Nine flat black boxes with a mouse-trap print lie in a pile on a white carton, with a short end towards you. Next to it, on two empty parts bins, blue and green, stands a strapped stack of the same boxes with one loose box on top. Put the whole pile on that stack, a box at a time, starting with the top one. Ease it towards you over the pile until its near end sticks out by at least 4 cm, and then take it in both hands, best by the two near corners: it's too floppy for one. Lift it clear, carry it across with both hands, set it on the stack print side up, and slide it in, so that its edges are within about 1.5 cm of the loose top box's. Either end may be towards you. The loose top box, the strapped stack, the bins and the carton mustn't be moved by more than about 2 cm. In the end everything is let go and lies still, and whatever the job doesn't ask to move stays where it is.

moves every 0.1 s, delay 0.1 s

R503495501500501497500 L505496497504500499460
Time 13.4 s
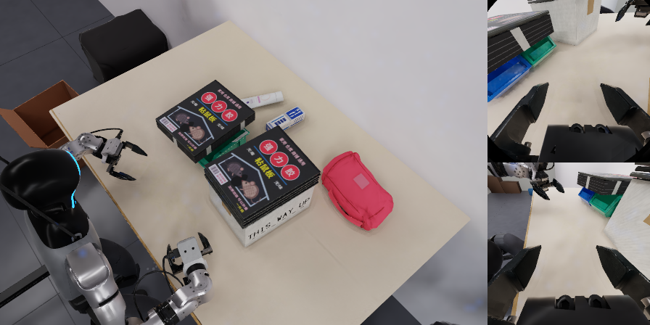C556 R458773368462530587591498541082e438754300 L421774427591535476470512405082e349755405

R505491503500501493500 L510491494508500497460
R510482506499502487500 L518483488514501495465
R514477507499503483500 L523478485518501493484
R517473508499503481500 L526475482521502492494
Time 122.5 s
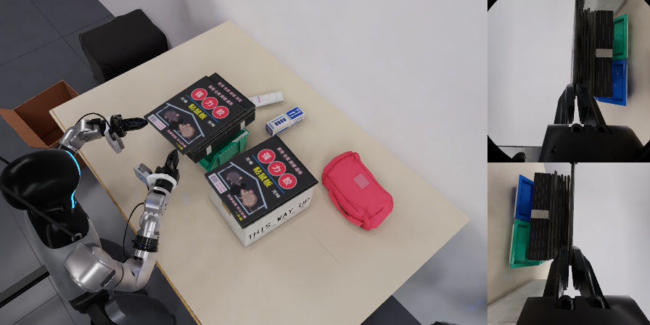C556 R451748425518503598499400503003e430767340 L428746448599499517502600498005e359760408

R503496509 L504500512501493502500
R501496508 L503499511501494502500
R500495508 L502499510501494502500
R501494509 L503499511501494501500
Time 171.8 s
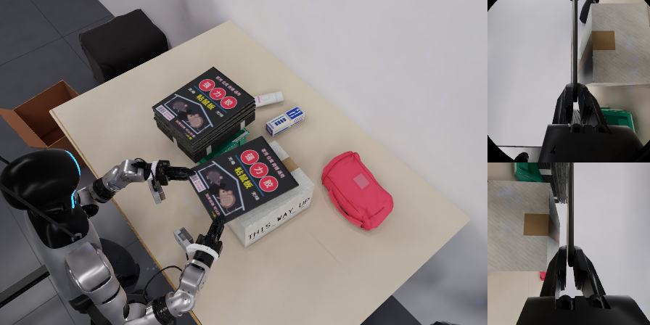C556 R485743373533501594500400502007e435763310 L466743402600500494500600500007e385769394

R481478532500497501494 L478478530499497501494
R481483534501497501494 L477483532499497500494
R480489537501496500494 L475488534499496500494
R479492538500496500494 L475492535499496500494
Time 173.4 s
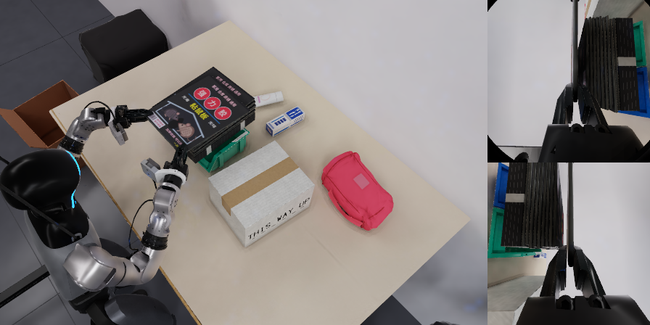C556 R458737423516503599502400502007e435764344 L433736448599501511499600499007e366758414

R488513516 L487514515
R493508507501499498540 L493509507500499499540
R495502505501499498540e502499500 L495503505501499500540
R493498504501498499530 L495499505501499500538
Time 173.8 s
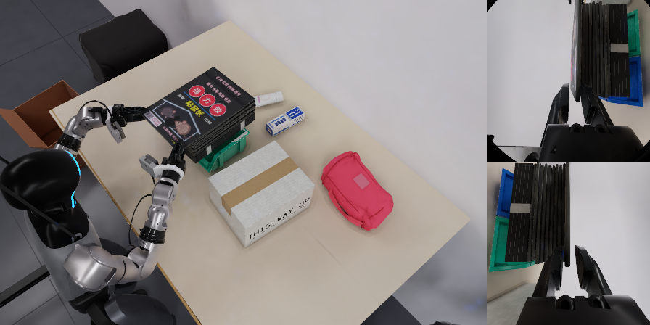C556 R456741428515503599501400502026e434764346 L430740452599500512500600498026e364757414

R493497504501498499509 L495498505500498500518
R493495504 L495497505500498500506
R493495503 L496497505
R494495503 L496497504
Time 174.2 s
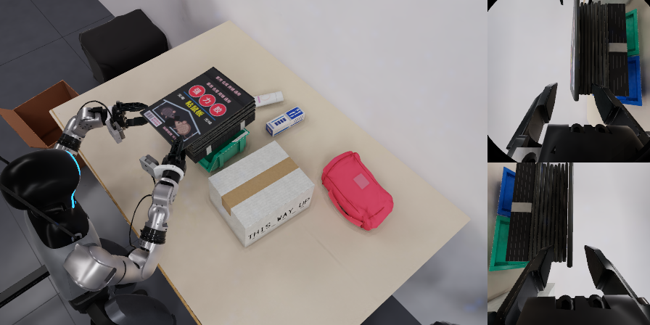C556 R456742428515503599501400503046e434764345 L430741452599501512500600498054e364757414

R494495503 L496497504
R483497494501500499500 L488498495501500500500
R473498485 L480500487500501500500
R466496479502502499500 L474498479500502499500
R473491488503500498500e485507491 L482494486e483500490
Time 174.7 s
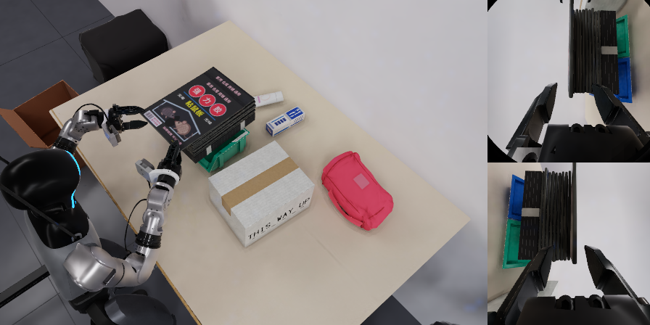C556 R452744424516504599502400504046e431766343 L426743449599502511498600497054e361758412

R484490496503500498500e498502496 L491492495e491498496
R481494492502500498500 L488494493501501498500
R482496493501500499461 L489496494501500499460
R486495495502499499461 L491495497501500499460
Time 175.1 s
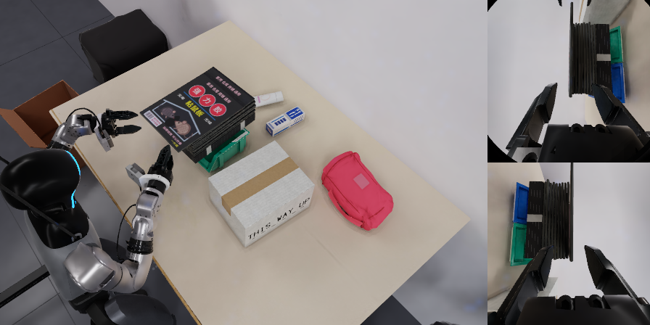C556 R448743421518503598501400503046e428768339 L423742445600502509499600498054e357758409

R492493501502499499475 L496494502501499499466
R494495502502499499495 L496496503500499499486
R494495502 L496496503
R494496502 L496496503
